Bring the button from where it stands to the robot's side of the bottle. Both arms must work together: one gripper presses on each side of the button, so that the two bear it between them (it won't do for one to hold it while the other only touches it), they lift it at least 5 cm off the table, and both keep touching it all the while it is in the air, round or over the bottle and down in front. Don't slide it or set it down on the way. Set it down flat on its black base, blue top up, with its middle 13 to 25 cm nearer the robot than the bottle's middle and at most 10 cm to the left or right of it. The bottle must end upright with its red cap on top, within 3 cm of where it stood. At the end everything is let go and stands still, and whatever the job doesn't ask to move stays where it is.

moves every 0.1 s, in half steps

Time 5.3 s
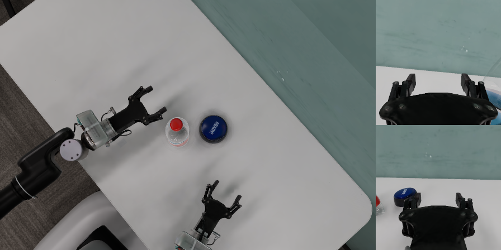C581 R522766246554508584417491554067e449749121 L473753307584501555446517582067e356743222

R496502511496494501500 L507506513493504503500
R494506522490490502500 L515512524483508509500
R492506532486484501500 L523510534478512514500
R488506541482478501500 L533512532474516515500
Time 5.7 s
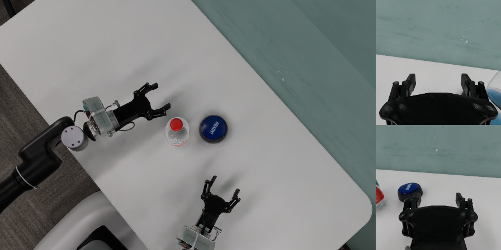C581 R520768251546516587412494547067e453749123 L477757311587515547451525583067e359742228

R488506543482478501500 L540512527472516516500
R488504545482478501500 L545514520472516516500
R488508543482478501492 L551514511472516516470
R490506543482478501491 L554516504471516518470
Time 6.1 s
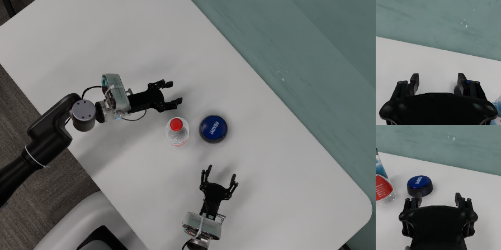C581 R518770259531530590406498533062e462748128 L486761313588535531457537582049e368738240

R490508543482478501494 L556514497471518518480
R490506545482478501500 L558514495473518517495
R490508543480478502500 L559516489471516518500
R492506540482480501500 L557516481473514517500
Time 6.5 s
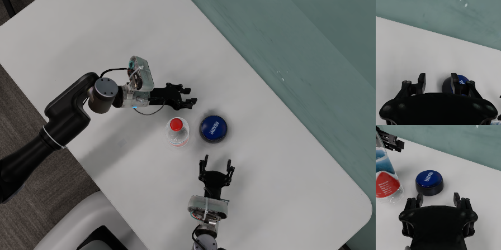C581 R515773268516543589402500518059e472746136 L497765311585551510461549578037e381730250

R497502527490488500500 L537508489483510509500
R498504521492490500500 L526508485487508509500
R492508520490488500500 L522514479486508511500
R494504522492490500500 L528506476485508509500
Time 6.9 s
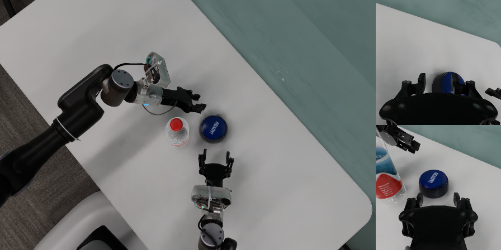C581 R514774272509549587401501510059e477743141 L503768307582558499462555574037e389724255

R495502517492492502500 L522506486489506506500
R496502511494494501500 L513504491493504503500
R498500509 L508504490494504503500
R496504509496496501500 L508502486494504503500
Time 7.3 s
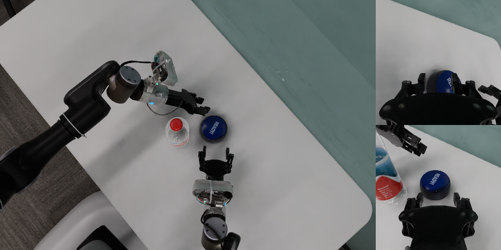C581 R514774274506552585400500507059e480741144 L505769305580560493462558572037e394720256

R496504509496494501500 L510502486494504503500
R498500509496496499500 L510504486494504503500
R495502507496496499500 L508504486495502505500
R495502507 L506502489
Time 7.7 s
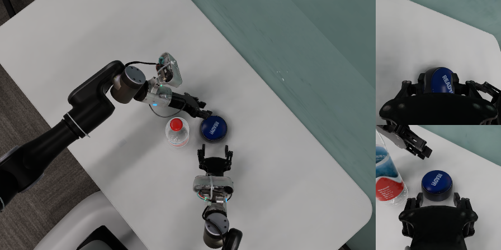C581 R513774276504554584400500504059e481740146 L507769302578562490462560570037e396719257

R499502504 L505500495
hold
R496500503
R496500501
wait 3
R500510500500494500500 L498510500498500492495
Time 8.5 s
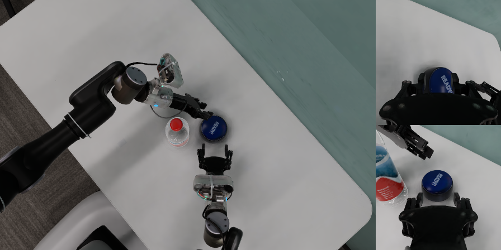C581 R513775276502554584400500503059e482739147 L508769301579561489463560571036e396719256

R502522500500490500500 L494522501497500486495
R508536498498490500500 L487542498495500485500
R506542501498488500500 L487548498495500485500
R503538506498492500500 L493544493496500489500
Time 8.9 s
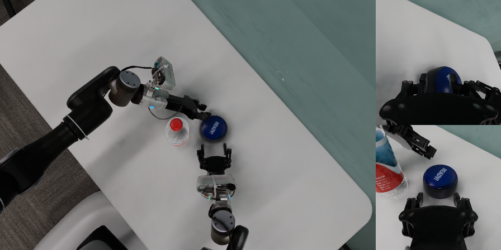C581 R513781277495554584400500494059e484738149 L507775301585551488471565570033e396720256

R500532508498496500500 L497538486497502493500
R490518514 L505522483497504496500
R491508516 L507508484498506500500
R487498517502498500500 L513498483500506498500
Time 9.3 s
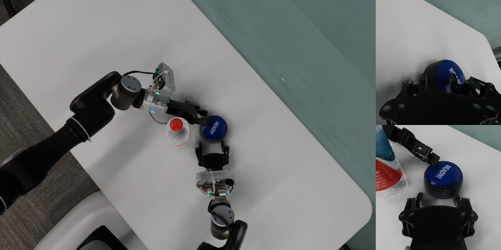C581 R511784280493554584400500492059e483737152 L508779298586549485474567570033e398719255

R485496515 L513498483500506498500
R484494513502498500500 L511498482
R478490512502496500500 L512496477
R478480512 L512488477
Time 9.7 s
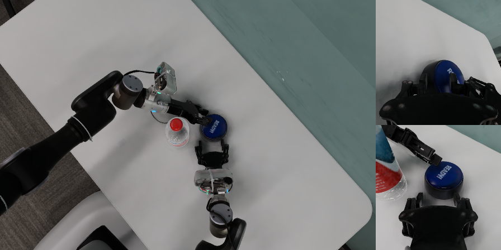C581 R511784280494555583400501493059e483737153 L508779298585550485474566571033e399718255

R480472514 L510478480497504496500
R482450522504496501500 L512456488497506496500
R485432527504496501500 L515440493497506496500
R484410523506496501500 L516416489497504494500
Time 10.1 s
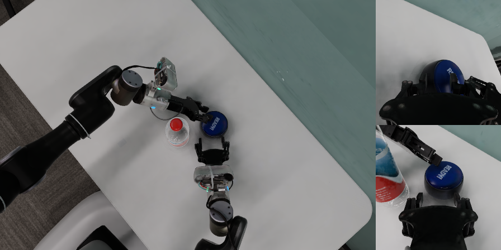C581 R510777282494556583400501492059e484736153 L509771299585550484474566571034e397718256

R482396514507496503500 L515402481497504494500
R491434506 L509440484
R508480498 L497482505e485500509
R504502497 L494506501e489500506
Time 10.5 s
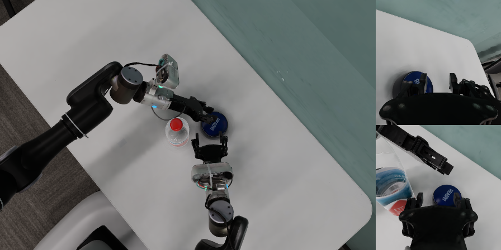C581 R508766284492553584400501490059e485735153 L511761297586548482477567570033e394720257

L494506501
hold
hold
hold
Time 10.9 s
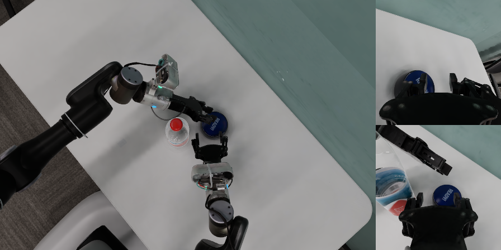C581 R508766284492553584400501490059e486735153 L511761297586548482477567571033e394720257

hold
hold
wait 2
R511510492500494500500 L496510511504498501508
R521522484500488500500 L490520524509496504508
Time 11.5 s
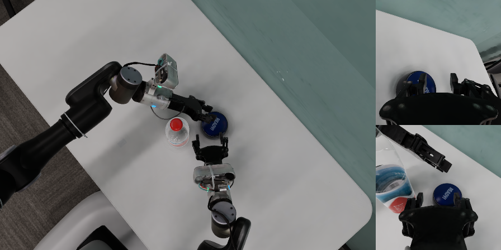C581 R509767283489553584401500487059e487734153 L510762298586549484476565572037e394720257

R537540483500486500500 L488542531515496505505
R538552487502482500500 L488554531517498505500
R527536491500490500500 L493536516509500504500
R520536500500492498500 L500532502509502502500
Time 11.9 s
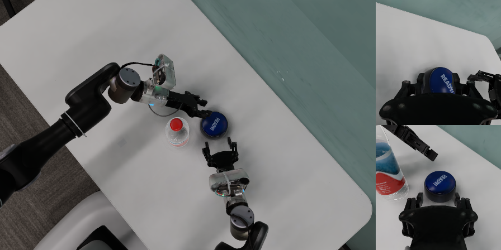C581 R515776280481552583402500478059e491730155 L508771303585552490474557577040e394719257

R512538510502488500500 L506534499513506502500
R511536506500492500500 L502534498507504503500
R504524511 L505522493502504502500
R497524517 L510522486502506500500
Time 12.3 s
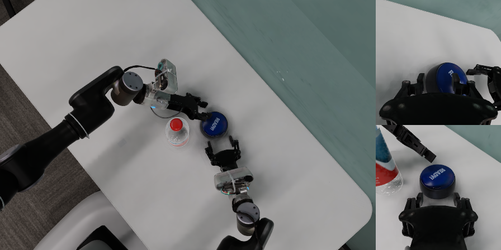C581 R517782282477551583404500474059e491727161 L508777302584554490476554581040e397718257

R494516513 L508516488
R496506513 L506506489500504502500
R495500517 L510500486500506500500
R491496518502498498500 L513496483500506500500
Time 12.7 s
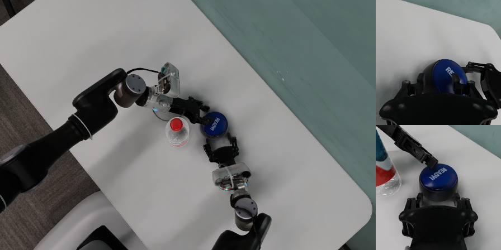C581 R516784284477551583404499473059e490725165 L509779300583554487478553582040e399716257

R491494516 L510498486
R490494514 L510496486502504498500
R490494512502496500500 L510498486
R486490513 L511498482
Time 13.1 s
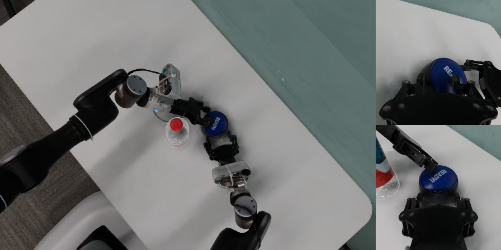C581 R516784285477551583404500473059e490724167 L510779299583554487479552583041e400716257

R482486514 L514494479498504498500
R480486514 L512494479
R480486514504496499500 L512496479
R482488512504496499500 L514494477
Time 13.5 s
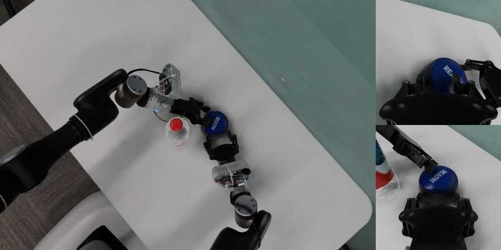C581 R516784285477552583404500474059e490723167 L510779300583554487479552583041e400716257

R482488512504494499500 L514494477
R482490512504494499500 L512496477
R482490512 L512496479
R480488514 L512496479
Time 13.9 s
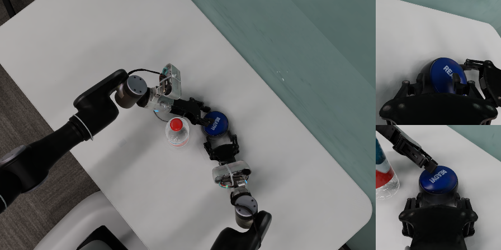C581 R516784285477551583404500473059e490723167 L510779299583554487479552583041e400716257

R480488514 L512496479
R480488514 L512496479
R480478514 L512484479
R480468514 L513474481
R483448518 L515454485497506496500
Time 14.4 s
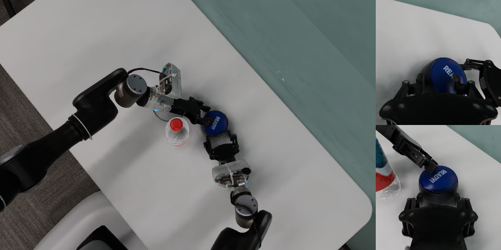C581 R516782285477552582404500473059e490724167 L510777299583555487479552583042e398717257

R484434521 L516440489497506496500
R485412517506496499500 L515416485499504496500
R484398511504496499500 L516400479499504496500
R483430509504496499500 L516432477499506494500
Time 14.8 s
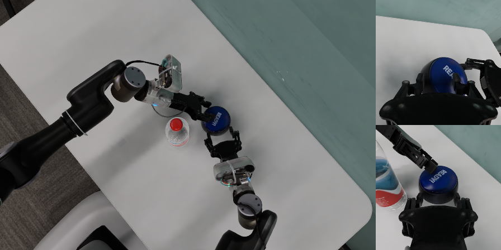C581 R516769286477553582404500473059e493724163 L510764300582556487478552583042e394717259

R484468511506496501500 L516470479499506494500
R482488510504496501500 L512490479497504496500
R482488510 L512490479497504496500
R482488510 L512490479497504496500
R482488510 L514490479497504496500
R482488510 L514490479497504496500
R482488510 L512490479497504496500
R483460507 L513464475497504496500
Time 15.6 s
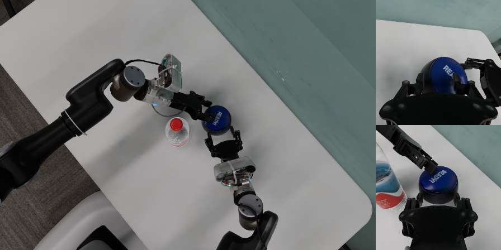C581 R516766286477552582404501473059e494724161 L510761300582556487478552583042e393718259

R485432505 L513438471497504496500
R486402501504496501500 L512406467499506494500
R483388495 L511392463497506494500
R481378485506496499500 L507380454497504494500
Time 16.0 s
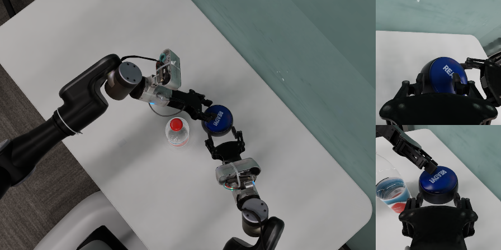C581 R515750283477553581404499473059e497723158 L509745297582556487478552582042e391718260

R477374478506496499500 L502376447499504494500
R468382463506496499500 L493382432499506494500
R462390452506496497500 L485390423499506494500
R456420451504496497500 L479420421497506494500
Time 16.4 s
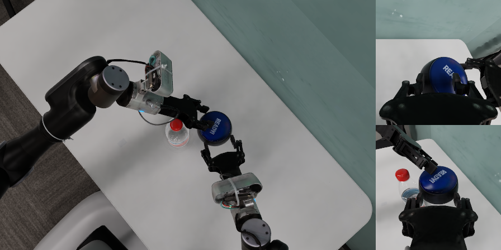C581 R512729274477552582404500473059e500723151 L505724288582555487478552582042e388719260

R452446454 L475444423497506494500
R449462455 L469464424500508498500
R462474471 L480474439502508500500
R455490470 L474490440500506498500e462502505
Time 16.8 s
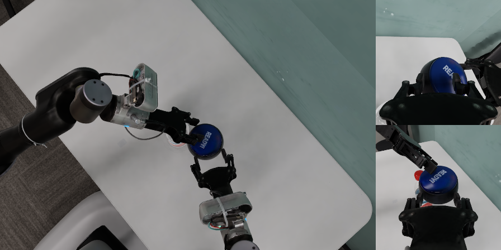C581 R505723265477552582404501473059e500725144 L499718279583555487478552583042e378718264

R443502460 L462502430498506498500
R436508453 L455510423498508498500
R454502470 L470502441495508497500
R455512476 L471514446495506497500
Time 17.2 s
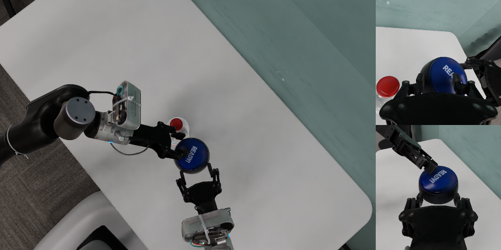C581 R497725257477552582404501473059e497730136 L491720271583555487479551583042e369721262

R446526472 L462526442496506499500e433500499
R439536467e474524452 L455536435496506499500e417490504
R455524478e487512464 L472526448498506498500
R458532482 L472534450496506499500
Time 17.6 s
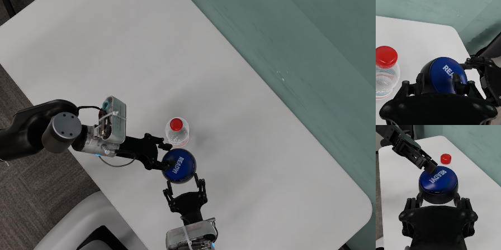C581 R489732252477552582404501473059e492734129 L483727265583554488478551583042e356721261

R451540481 L468542449496506499500e438484498
R444550476502496502500 L461552446494508499500e430478497
R459532486 L475534454496508499500
R461536489 L478538457496506499500
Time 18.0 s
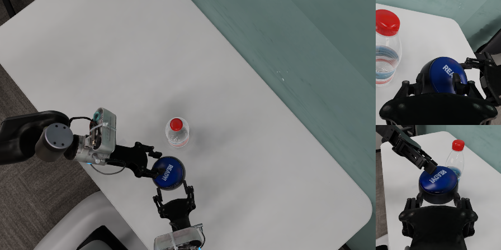C581 R483740248477552582404500472059e487738122 L477735261583555487479552583042e346718261

R457546490 L473548456495506497500
R450560483 L466562452492506500500
R463538489 L479540457492506500500
R468538494 L484540460494506499500
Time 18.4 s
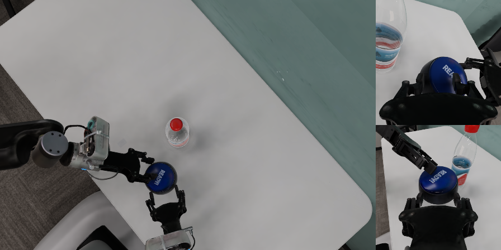C581 R478751245477552582404501472059e481740116 L471746258583554488479552583042e337718257

R467548496 L483550463495506497500
R460564492 L478568457494506499500
R468542494 L487544462492506500500
R471542497 L489544463492506500500
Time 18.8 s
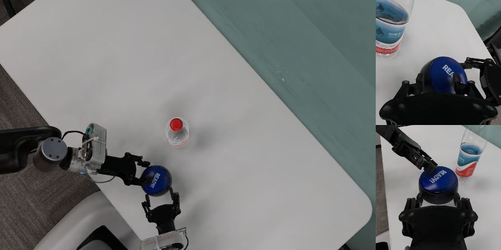C581 R474762243477552582404501472059e477741111 L467757257583554488479552583042e333717255

R472552501505496503500 L492554467493506497500
R469562498 L487566464492506500500
R474540501 L494546467494504499500
R478530504 L500536469494504499500
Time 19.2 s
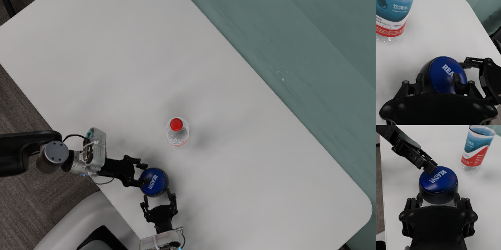C581 R471773242476552582404500472059e475742109 L465768255583555487479552583042e332718253

R481526508 L503532471493504497500
R481524508 L503530471493504497500
R483518507 L503524471493504497500
R483512507 L504516471493504497500
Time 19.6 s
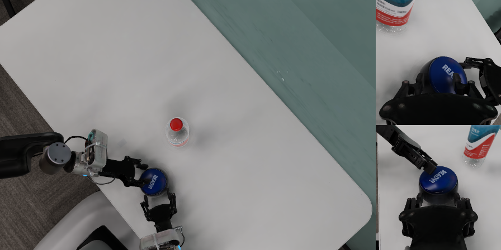C581 R471779242476552582404500471059e473742109 L464775255583555488478552583042e332720252

R483506507 L504512471493506497500
R485504507 L506510470493506497500
R485504509 L506510470493504497500
R485502509 L509508472495504497500
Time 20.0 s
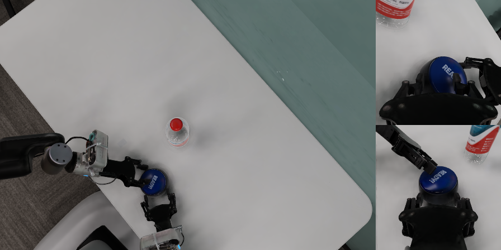C581 R471783242476552582404500471059e473742109 L464778255583555487479552583042e333720251

R485502509 L507508472495506497500
R485498509 L506504470493506497500
R483492509 L507500472494504499500
R483490509 L506500470494504499500
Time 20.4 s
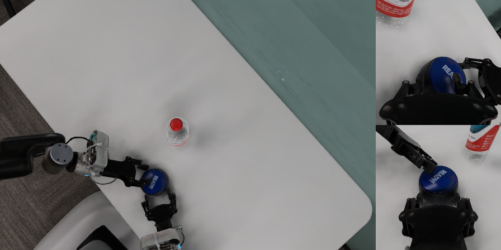C581 R471784242476552582404500472060e473742109 L464779255583554487479552583042e333721251

R483490509 L504500471494504499500
R483490507 L504500471494504499500
R483490507 L504500471494504499500
R483490509 L504500471494504499500
R483490509 L504500471494504499500
R492496502 L502500487494504499500
R503500493 L497502505494506499500
R506494480 L491496516496504499500
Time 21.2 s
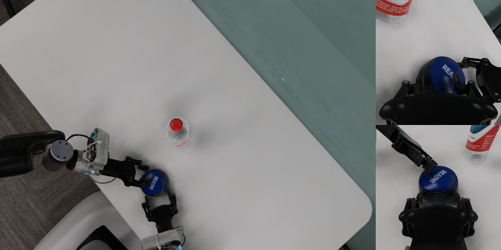C581 R471784241475551582404500471059e473742108 L464779255583553483481555582041e333720252

R511488471 L488490531
R514470469 L488470541
R514454469 L488454541
R511438473 L492434534
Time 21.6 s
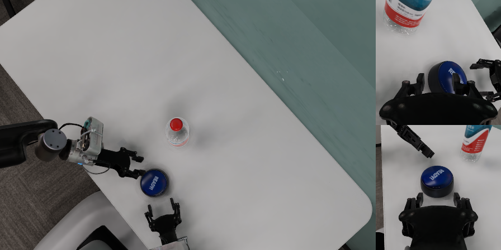C581 R474779235474551582404499471059e475739103 L461774261583554483481555581041e331716254

R508428478 L495424525
R504452489 L501450516
R502482498 L504482509
L503498504
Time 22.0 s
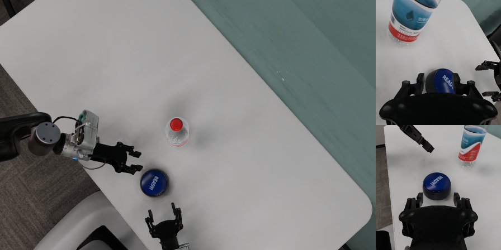C581 R475770232475551582404500471059e476737099 L460765264583553483481555581041e329713256

L503496504
L503498504
L502498502
hold
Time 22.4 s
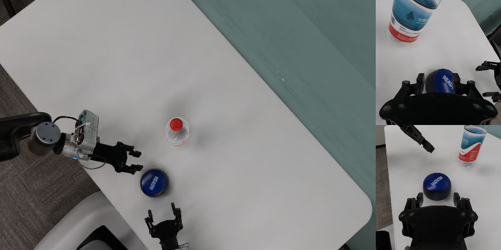C581 R475770232474551582404500470059e476737099 L460765264583553484481555582041e329712256

hold
hold
hold
hold
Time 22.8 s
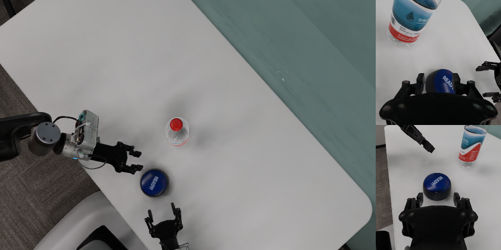C581 R475770232474551582404500470059e476737099 L460765264583553484481555582041e329713256

hold
hold
hold
hold
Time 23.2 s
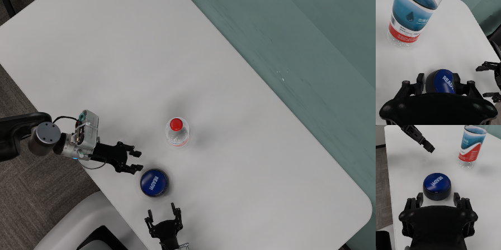C581 R475770232474551582404500470059e476737099 L460765264583553484481555582041e329713256

done
